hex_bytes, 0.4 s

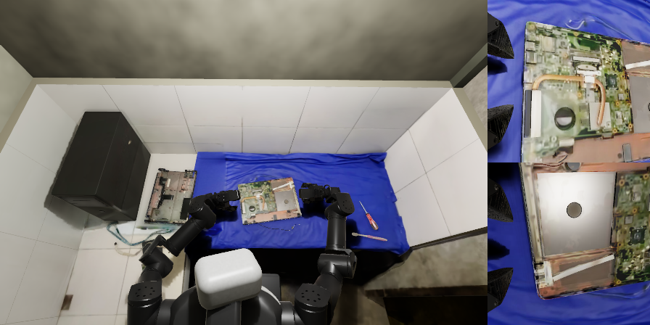R 329 1292 485, -30 89 34, -1 -36 93, 55. L -51 1289 438, 46 84 27, 18 21 -96, 55. Camera 1343, 0 88 47, 100 0 0

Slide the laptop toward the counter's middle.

7EE7B78A580880D7F2FFF7BD83D89680B80B7F8FFF
